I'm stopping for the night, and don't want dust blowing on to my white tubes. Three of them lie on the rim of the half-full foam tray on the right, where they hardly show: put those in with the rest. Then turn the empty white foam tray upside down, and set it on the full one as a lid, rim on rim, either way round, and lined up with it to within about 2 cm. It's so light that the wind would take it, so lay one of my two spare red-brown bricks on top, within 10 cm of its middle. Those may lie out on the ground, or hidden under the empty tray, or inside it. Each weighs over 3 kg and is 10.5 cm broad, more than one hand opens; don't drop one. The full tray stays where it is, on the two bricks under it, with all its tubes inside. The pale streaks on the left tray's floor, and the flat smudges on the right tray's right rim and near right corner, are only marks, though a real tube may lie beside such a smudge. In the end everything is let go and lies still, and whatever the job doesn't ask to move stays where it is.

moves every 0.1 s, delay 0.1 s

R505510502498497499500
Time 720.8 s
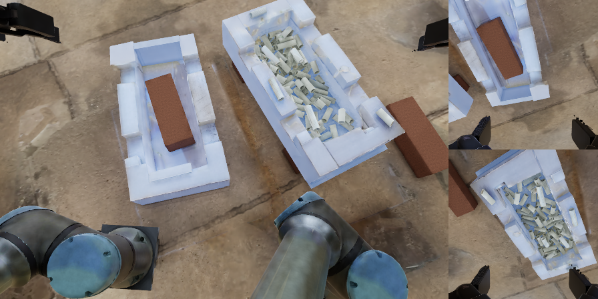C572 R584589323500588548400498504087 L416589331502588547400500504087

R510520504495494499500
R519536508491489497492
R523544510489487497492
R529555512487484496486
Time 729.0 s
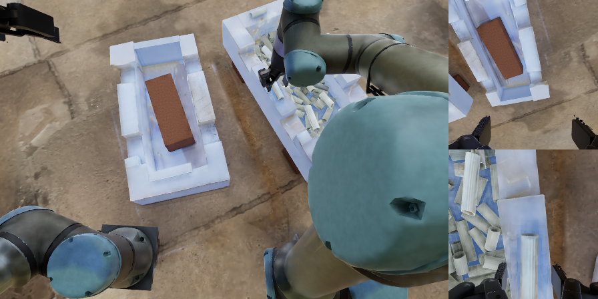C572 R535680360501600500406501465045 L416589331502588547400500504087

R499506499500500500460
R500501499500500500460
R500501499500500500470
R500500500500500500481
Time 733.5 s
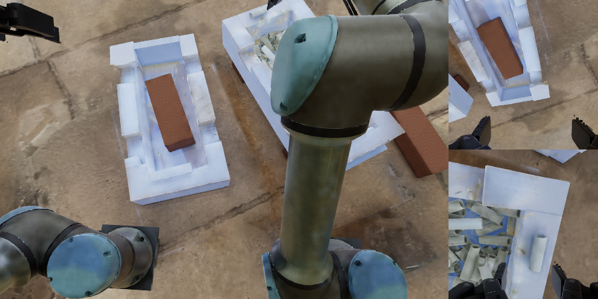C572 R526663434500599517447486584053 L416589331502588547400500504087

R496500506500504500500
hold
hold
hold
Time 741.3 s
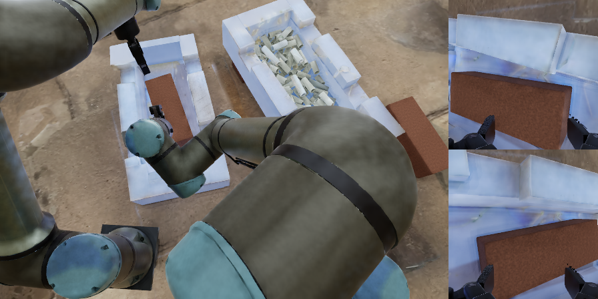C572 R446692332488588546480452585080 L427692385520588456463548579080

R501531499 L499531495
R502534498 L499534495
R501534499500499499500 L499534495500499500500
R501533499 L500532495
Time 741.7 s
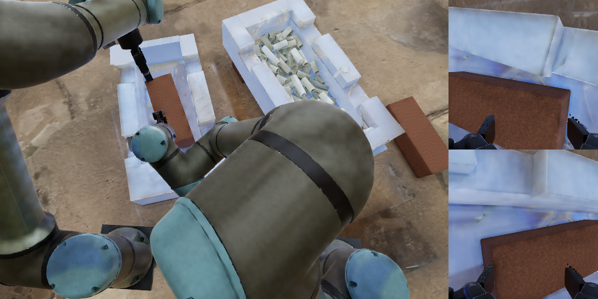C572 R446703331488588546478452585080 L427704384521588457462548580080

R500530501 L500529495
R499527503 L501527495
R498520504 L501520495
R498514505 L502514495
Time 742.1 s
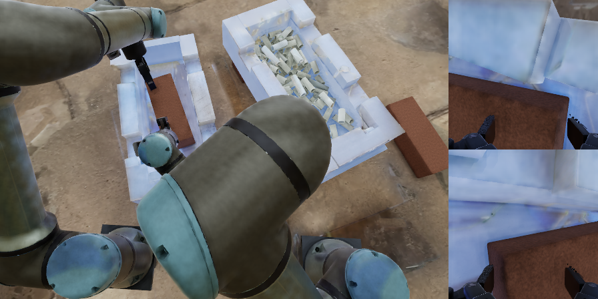C572 R446713332489588546477453585080 L427713383521588457462548579080

R499507503 L501506496
R500503502 L501503498
hold
hold
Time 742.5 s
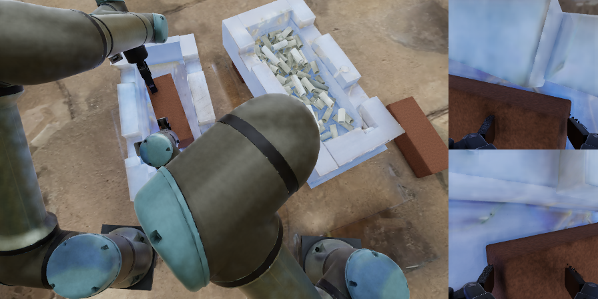C572 R446715333489588546478453585080 L427715382521588457462548579080

hold
R500501500 L501500499
R499500501 L501500498
R499500502 L501501498
R499499503 L501500498
R499499502
R499498502 L501500498
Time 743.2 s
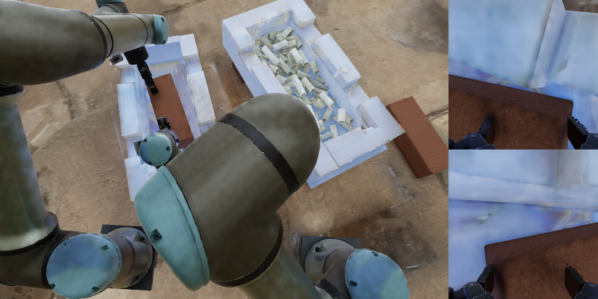C572 R446714333489588546477453585080 L428716381521588457462548579080

R499498502
R499498502
R499498502 L500498499
R498498503 L500498498
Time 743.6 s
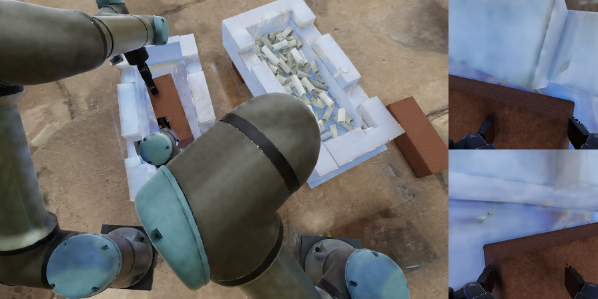C572 R446714334489588546477453585080 L428716381521588457462548579080

R499499502 L501498498
R499499502 L501499498
R499499502 L501498498
R499499502 L501498498
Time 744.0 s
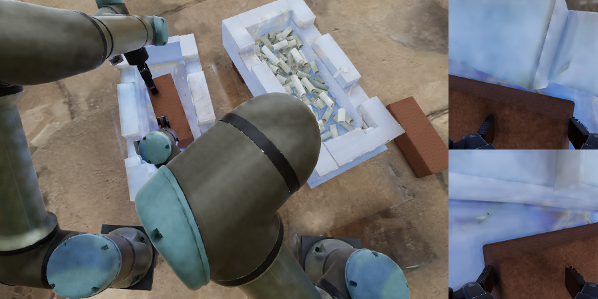C572 R446714334489588546477453585080 L428716381521588458462547579080

R499498502 L501498498
R499499502 L501498499
R499499502 L501498499
R499499502 L501498498
R499499502 L501499498
R497499502 L500499498
R496499501 L499499499
R495498501501501501500 L498499499
R494498501 L498499498499501500500
R494499500501502501500 L498499498
R493499500 L497499498499502500500
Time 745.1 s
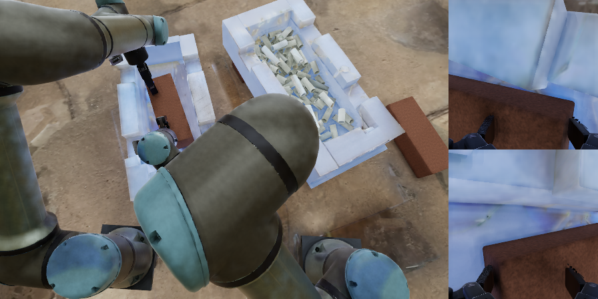C572 R445714334489588546478453585080 L427715381521588458462547580080

R494499500 L497500498
R492499501501502500500 L497500498
R490499501 L497500498500501500500
R493498502 L498500498
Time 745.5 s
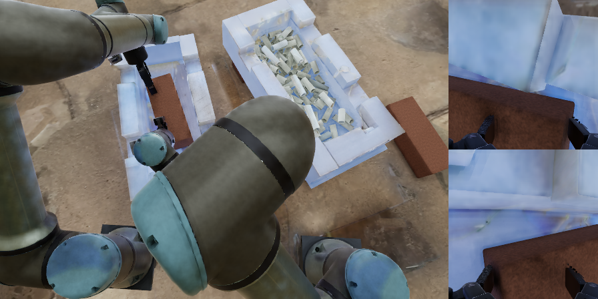C572 R444714333490588546479453586080 L427715381520588457464548580080

R489499503501503500500 L497500497499502500500
R494499502 L497499497
R494499501 L497500497499502500500
R490499504500503501500 L497501498
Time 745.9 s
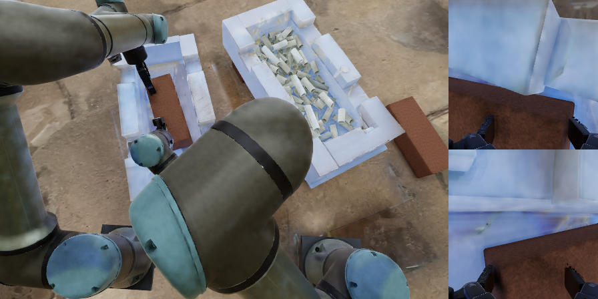C572 R442714333491588546481453586081 L426715381519588457465548581081

R492498502 L497501497
R487499503501503501500 L497500497499501500500
R487498504501502501500 L497500496
R489500501501502501500 L497500496499502500500
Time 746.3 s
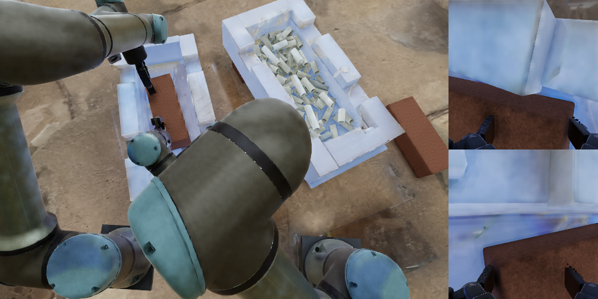C572 R440714333492588546482453586080 L426715381519588457466547582081

R494498502 L497501496
R490499502501502501500 L496501496499502500500
R494498502 L497500496
R490498503 L496500495499502500500
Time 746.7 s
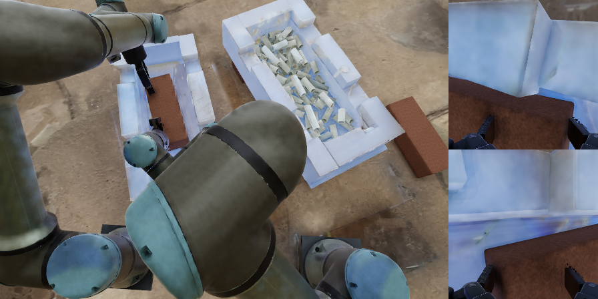C572 R438715333493588547484453587081 L425715381518588457468547582081

R494498502500502501500 L497500496
R493498502 L496500496
R490498502 L496500496499501501500
R492497503501502501500 L497500496
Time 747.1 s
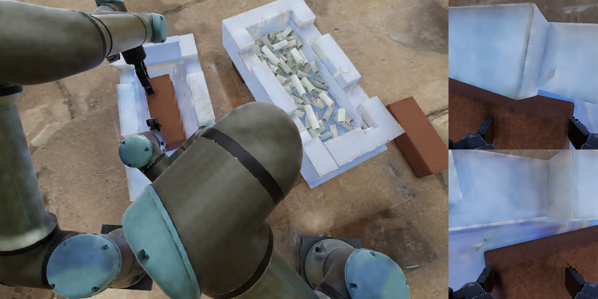C572 R438714332493588546485453587079 L424715381518588456469547583081

R489498503 L497500496
R494498504 L498499496498501500500
R488498504 L497499496
R489498505 L498500497
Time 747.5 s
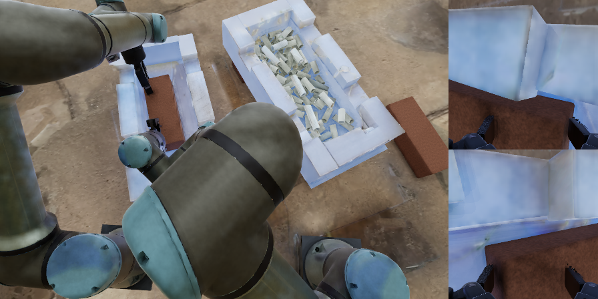C572 R437714332494588546486453587080 L424715381517588456470547583080

R492499504501502500500 L497498496499502500500
R500500500500500500500 L500500500500500500500
R500500500 L500500500
R505497495 L501503505
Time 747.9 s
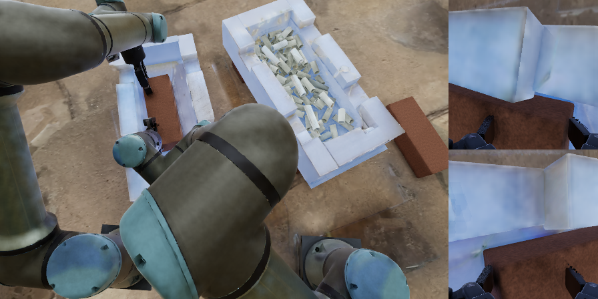C572 R435714332494588546487453587080 L423716381516588456470547583080

R509498497 L505503505
R507498498 L504501504
R504500500 L504500500
hold
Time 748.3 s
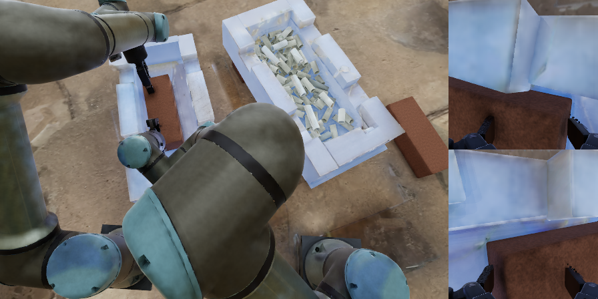C572 R438714332494588546486453587080 L424716382517588456470547583080

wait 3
R498501500 L501498500
R497502501501500501500 L502496500
R495503502 L503494500499499500500
R496504502 L503493501
R497503502 L502495501
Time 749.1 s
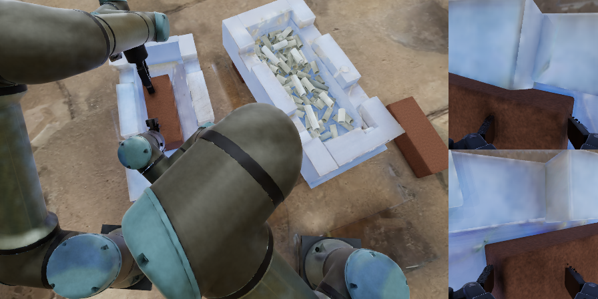C572 R436714332493588547487452587080 L425715382517588455469548582080

R499502502 L501497500
R500501502 L501498499
R500500502 L501498499
R500500503 L501499499
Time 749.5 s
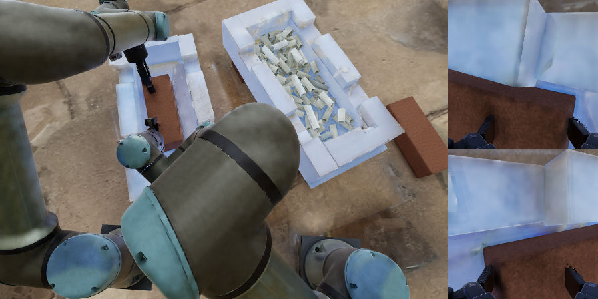C572 R436714332493588547487452587080 L426715382517588455469548582080

R499499503 L501499498
R499499503 L501499498
R499498503 L500499498
R500498503 L500499498
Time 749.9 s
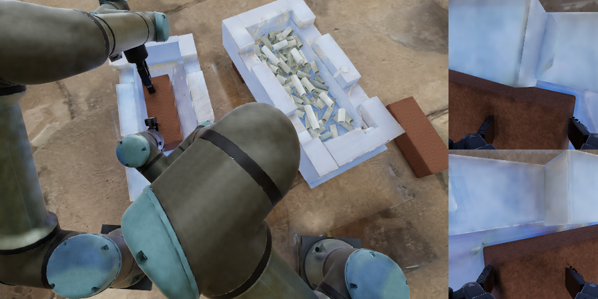C572 R436714333493588547486453587080 L426715382517588456469547582080

R500498503 L500499498
R499498503 L501499498
R499498503 L501499498
R500498503 L500499498
R500498503 L500499498
R500498503 L501499498
R500498503 L501499498
R499498503 L500498498
R499497503 L500498498
R499497503 L500498499
R499496503 L500498499
R498496503 L500498499
R498496503
R497496503 L500498499
R497496503502501501500 L499498499
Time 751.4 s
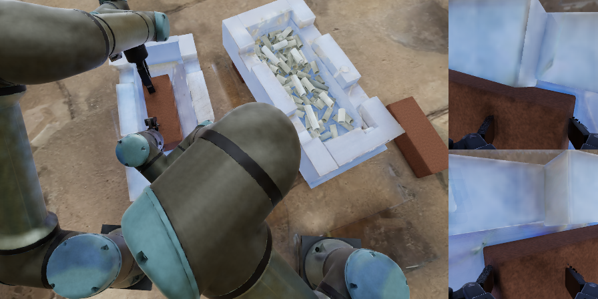C572 R436714333493588546486453587080 L426715382517588456469548582080

R496496503 L498498499
R494496503 L497499498499501500500
R494497502 L497499498
R494497502501501501500 L496499498
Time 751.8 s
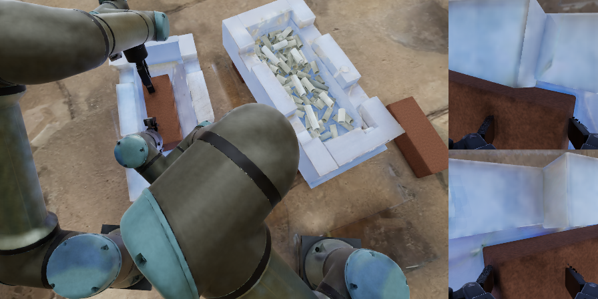C572 R435714333493588547487452587080 L425715382517588455470548583080

R495497502 L496500498
R495498502 L496500498
R495498502500501500500 L496500497499501500500
R495498502 L496500497
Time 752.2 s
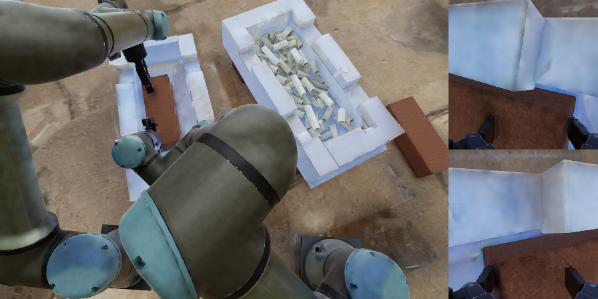C572 R434714332494588547487452587080 L424715382517588455470548583080

R495498502 L496500497
R496498502 L496500497
R496498502 L496501497
R496498502 L497501498
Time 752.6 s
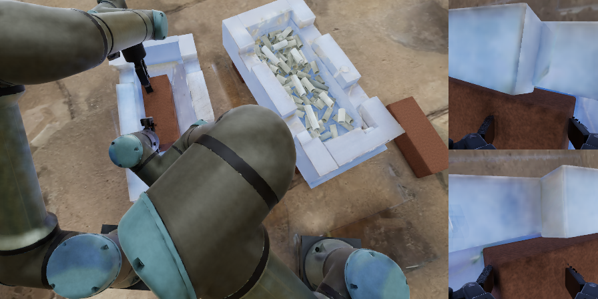C572 R433714332494588547488453587080 L424715382517588455471548583080

R495498501501501501500 L496501498499501501500
R495498501 L496500497
R496498502 L496500497
R496498502 L497500497
